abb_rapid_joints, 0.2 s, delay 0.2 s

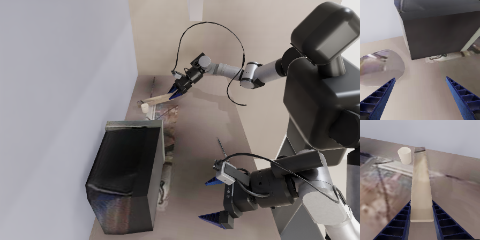R joints -34 -45 -17 -58 -75 59 -145, 574 -438 33, 79 32 -52, 37 -93 -1, 38. L joints -14 46 29 -131 58 88 83, 441 320 192, 79 -21 -58, -25 -97 1, 103. Camera 516 651 759, -1 -77 -64, -100 0 0
T_ROB_R: MoveAbsJ [-33.7,-44.8,-16.8,-57.7,-75.3,59.3,-144.5], vmax, fine, tool0;
T_ROB_R: g_MoveTo 38.3;
T_ROB_L: MoveAbsJ [-14.3,46.4,29.3,-131.2,58.4,87.8,82.7], vmax, fine, tool0;
T_ROB_L: g_MoveTo 103.4;

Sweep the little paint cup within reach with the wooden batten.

T_ROB_R: MoveAbsJ [-24.7,-43.3,-12.8,-73.3,-65.2,48.4,-123.1], vmax, fine, tool0;
T_ROB_R: g_MoveTo 0.0;
